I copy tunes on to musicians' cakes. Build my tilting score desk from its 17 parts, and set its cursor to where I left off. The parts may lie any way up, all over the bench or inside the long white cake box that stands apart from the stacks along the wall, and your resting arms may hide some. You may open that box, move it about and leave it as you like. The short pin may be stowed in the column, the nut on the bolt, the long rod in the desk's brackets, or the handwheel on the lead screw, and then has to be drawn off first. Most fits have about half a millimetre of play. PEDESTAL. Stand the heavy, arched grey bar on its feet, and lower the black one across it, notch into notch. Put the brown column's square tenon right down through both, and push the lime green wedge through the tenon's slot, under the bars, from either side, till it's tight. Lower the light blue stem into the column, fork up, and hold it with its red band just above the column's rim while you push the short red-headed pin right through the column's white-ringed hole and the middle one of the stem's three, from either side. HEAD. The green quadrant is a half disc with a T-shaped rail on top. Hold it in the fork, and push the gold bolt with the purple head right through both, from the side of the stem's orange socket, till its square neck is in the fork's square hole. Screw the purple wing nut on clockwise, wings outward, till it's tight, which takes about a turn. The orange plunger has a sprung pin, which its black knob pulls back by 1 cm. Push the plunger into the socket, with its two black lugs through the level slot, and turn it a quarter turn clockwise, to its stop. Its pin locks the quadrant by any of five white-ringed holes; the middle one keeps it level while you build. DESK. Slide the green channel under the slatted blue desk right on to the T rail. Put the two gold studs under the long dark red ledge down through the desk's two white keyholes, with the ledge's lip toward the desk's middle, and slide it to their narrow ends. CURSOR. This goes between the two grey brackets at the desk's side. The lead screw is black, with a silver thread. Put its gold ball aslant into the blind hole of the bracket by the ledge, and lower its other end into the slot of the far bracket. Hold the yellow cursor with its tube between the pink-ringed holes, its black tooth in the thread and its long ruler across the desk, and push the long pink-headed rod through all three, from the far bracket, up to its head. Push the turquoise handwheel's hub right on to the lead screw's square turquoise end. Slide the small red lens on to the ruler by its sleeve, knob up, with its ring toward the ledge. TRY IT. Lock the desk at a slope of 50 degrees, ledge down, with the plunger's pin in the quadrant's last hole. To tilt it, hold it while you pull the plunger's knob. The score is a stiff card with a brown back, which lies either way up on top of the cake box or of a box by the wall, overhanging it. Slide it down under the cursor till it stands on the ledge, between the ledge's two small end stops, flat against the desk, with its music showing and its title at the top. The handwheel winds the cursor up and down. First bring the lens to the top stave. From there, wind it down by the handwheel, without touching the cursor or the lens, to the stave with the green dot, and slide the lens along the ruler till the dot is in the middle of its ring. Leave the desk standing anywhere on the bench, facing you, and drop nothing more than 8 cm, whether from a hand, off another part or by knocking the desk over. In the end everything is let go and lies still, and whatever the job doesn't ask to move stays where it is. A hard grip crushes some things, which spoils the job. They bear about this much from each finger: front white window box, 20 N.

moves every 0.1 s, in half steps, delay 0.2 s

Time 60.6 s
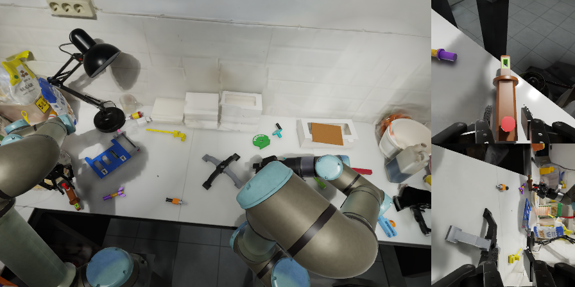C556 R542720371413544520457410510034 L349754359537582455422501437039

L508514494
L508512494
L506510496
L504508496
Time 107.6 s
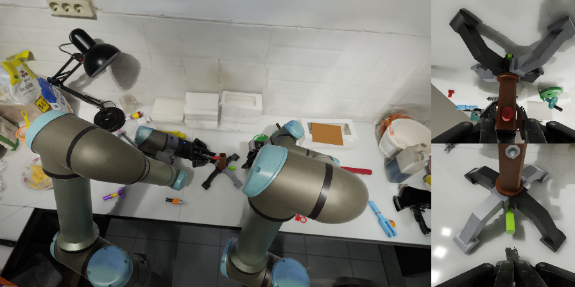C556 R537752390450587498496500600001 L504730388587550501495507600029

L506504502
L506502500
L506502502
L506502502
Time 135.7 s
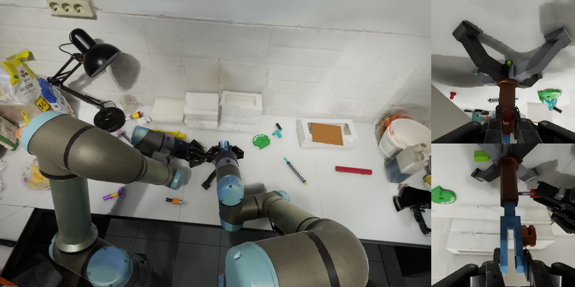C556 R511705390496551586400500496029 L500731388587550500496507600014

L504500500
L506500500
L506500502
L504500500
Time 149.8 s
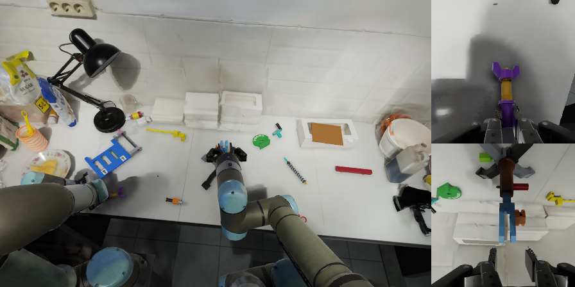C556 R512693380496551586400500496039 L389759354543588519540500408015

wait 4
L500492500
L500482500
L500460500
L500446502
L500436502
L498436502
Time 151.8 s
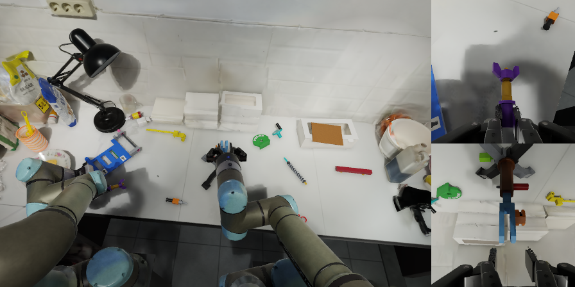C556 R512693380496551586400500496039 L398743360543588518535502406015

L665450554508524500490
L684446539508526498490
L695444520510526496490
L698442500508526494490
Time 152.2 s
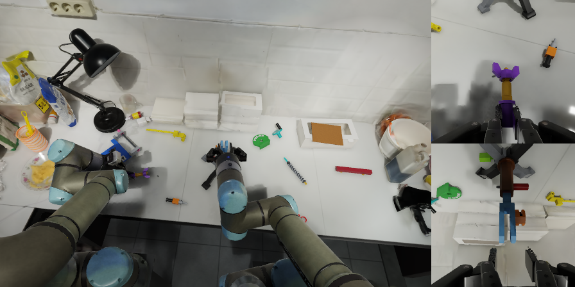C556 R512693380496551586400500496039 L427734370546588516521506402015

L691442481508526492490
L676444463505524490490
L656448454503520490490
L628458450502518490490
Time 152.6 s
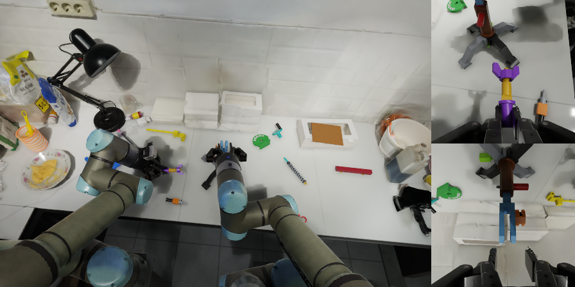C556 R512693380496551586400500496039 L462723368552584512505510401015

L594468455500514492490
L557480471502508494490
L523492487
L506498498
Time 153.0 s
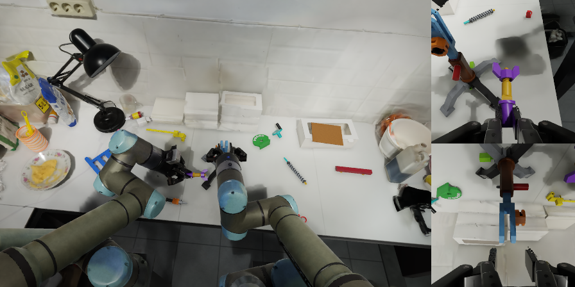C556 R512693380496551586400500496039 L481717360558581507496511401015

hold
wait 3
R500462500
R500426500
R500396500
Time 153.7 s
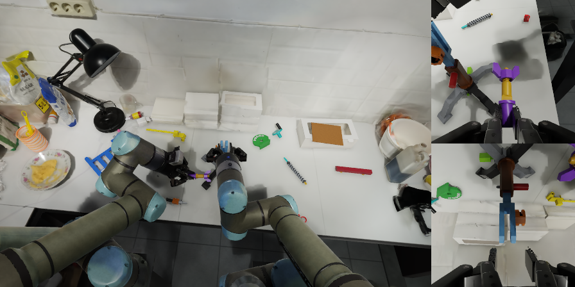C556 R512693380496551586400500496039 L482717360558581507496511401015

R500400500
R500398500
R500400500
R502436500
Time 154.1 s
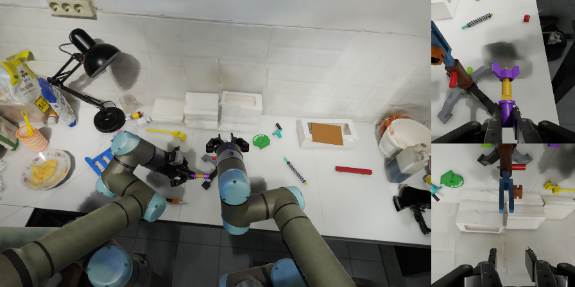C556 R512674380496551586400500496039 L482717360558581507496511401015

R502474500
hold
hold
R500504502498502502500
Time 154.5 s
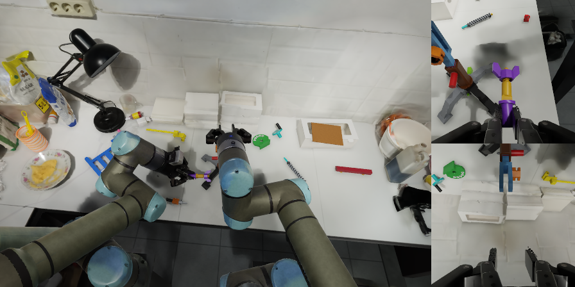C556 R512666380496551586400500496039 L482717360558581507496511401015

R502514504492504506500
R506532508485508515500
R510548509475514521500
R514562509467522530500
R516570505460528534500
R520578499454534540500
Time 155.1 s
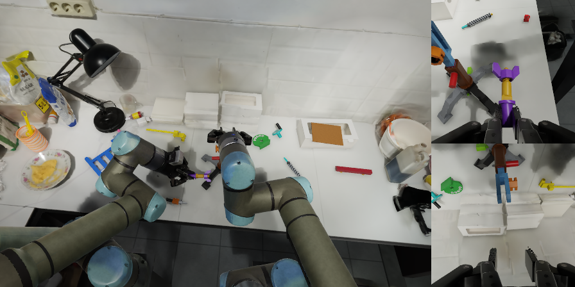C556 R513674382496562578401488505039 L482717360558581507496511401015

R522582491448540545500
R523582481446548547500
R523578471442556549500
R518570461440560547500
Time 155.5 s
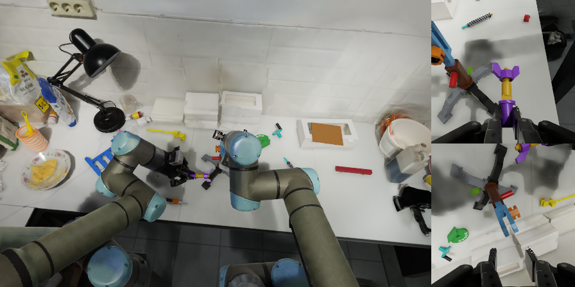C556 R517689380493582556412468536039 L482717360558581507496511401015

R516560453438566547500
R511546447440566543500
R507534446440568541500
R501522446442566537500
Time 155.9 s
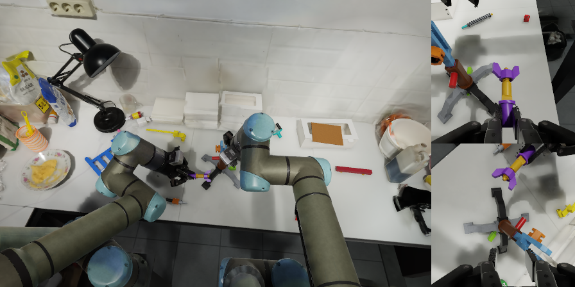C556 R520701372483595526446469579039 L482717360558581507496511401015

R498510450445564531500
R496502456449558527500
R496494462455552522500
R495492470463542518500
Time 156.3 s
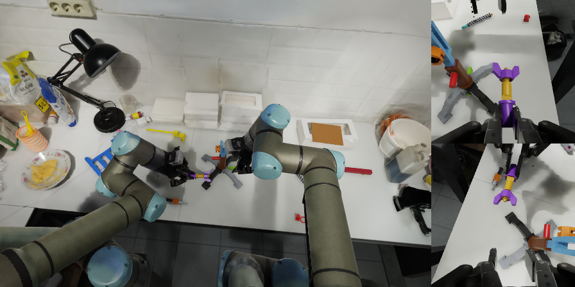C556 R520704362468595502488494599039 L482717360558581507496511401015

R495490478473532511500
R497494488484518507500
R500496496492508504500
hold
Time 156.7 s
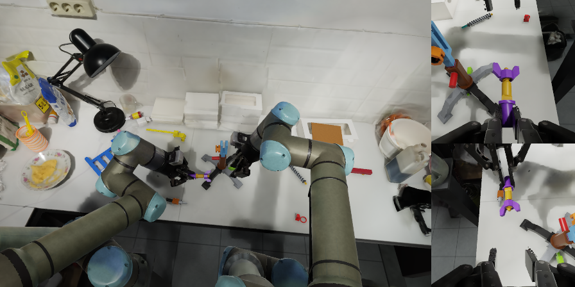C556 R519702357459591492510514599039 L482717360558581507496511401015

hold
hold
hold
R500502498498504500500
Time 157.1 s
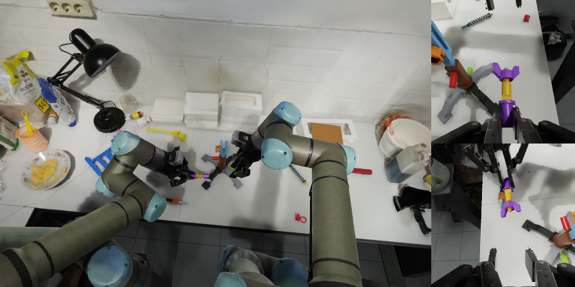C556 R519702357458590491510515598039 L482717360558581507496511401015

R498508494490512504500
R493518488480522509500
R489526483469534514500
R485530477457544516500
R481530473447552519500
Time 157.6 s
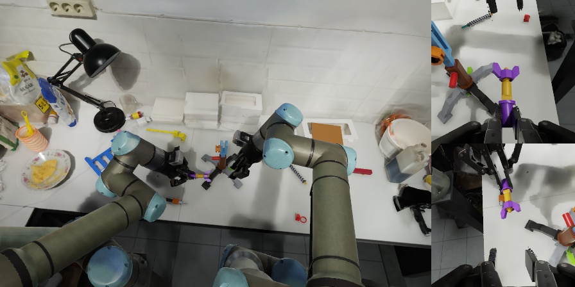C556 R518705356452587487521525594039 L482717360558581507496511401015

R479528473437558519500
R477526475429564522500
R477520479423568522500
R475512483417570522500
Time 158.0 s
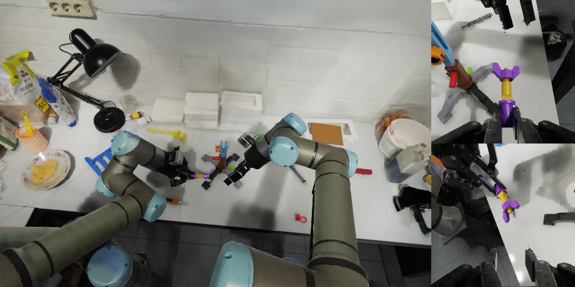C556 R514710351436573477545561565039 L482717360558581507496511401015

R478506491411570522500
R480500499407568523500
R484496507407564523500
R487492511409558523500
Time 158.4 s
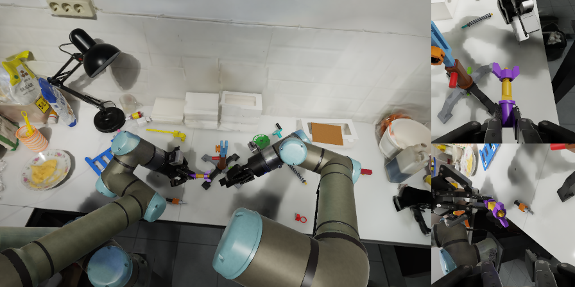C556 R510711349415548477550587500039 L482717360558581507496511401015

R493490516411554524500
R497490520417546524500
R501490524423540524500
R503492524433534521500
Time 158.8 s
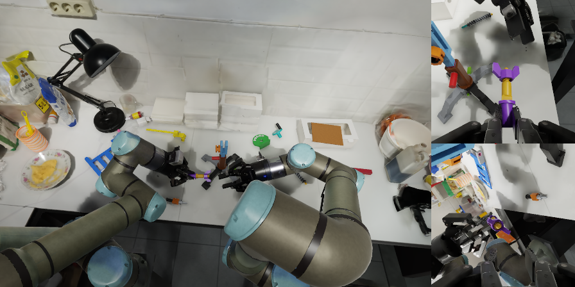C556 R508709352404524488526574438039 L482717360558581507496511401015

R505494520445528517500
R505496516459518512500
R504498510474510509500
R502500504490504504500
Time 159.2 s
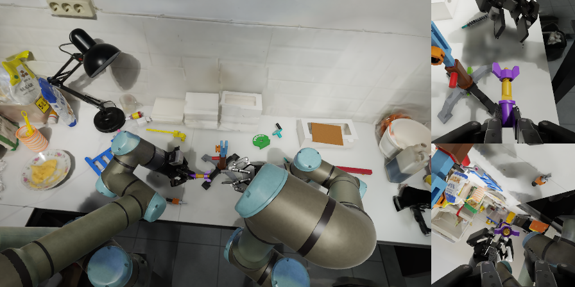C556 R509708356401510500504547412039 L482717360558581507496511401015

hold
hold
hold
hold
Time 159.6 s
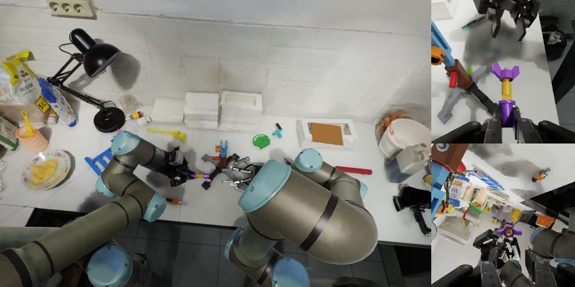C556 R510708356400508502502543410039 L482717360558581507496511401015

R490506502498500500520
R480512505498500500520
R474518507498500500519
R480514505500500500506
R482514505
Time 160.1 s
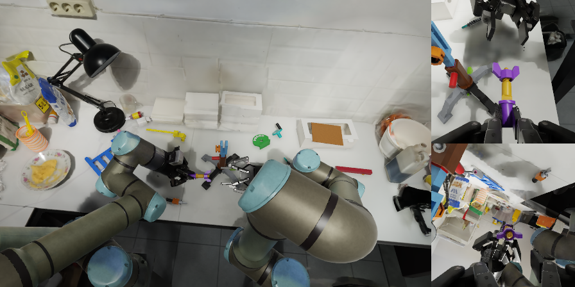C556 R507710357400508502502543410059 L482717360558581507496511401015

R482514505
R480514507
R482512505
R484510505498500500500
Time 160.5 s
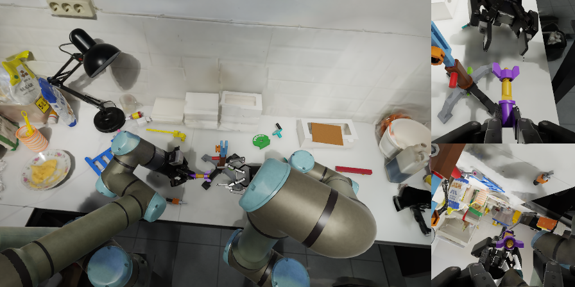C556 R504712358400508502502543410058 L482717360558581507496511401015

R490508502
R488504501
R488502499
R484502499
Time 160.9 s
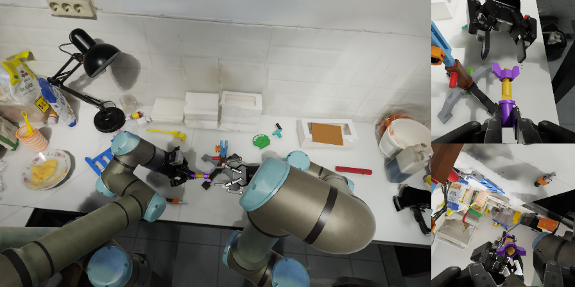C556 R502713359400509502502542409058 L482717360558581507496511401015

R488502501
R488502501
R490500500
R488500499
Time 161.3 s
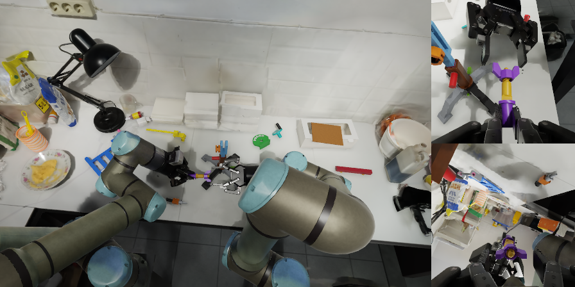C556 R499714359400509502502542409058 L482717360558581507496511401015

R490500498
R492502498
R494502500
R492500498
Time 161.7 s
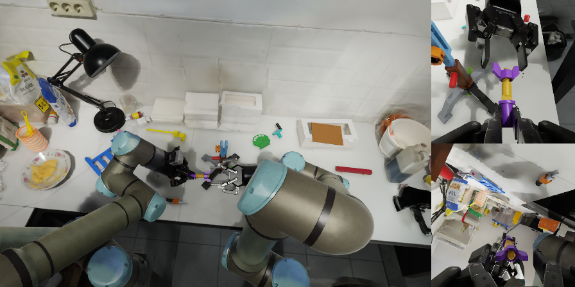C556 R498714359400508502502542409058 L482717360558581507496511401015

R492500498
R494500498
R494502500
R494500500
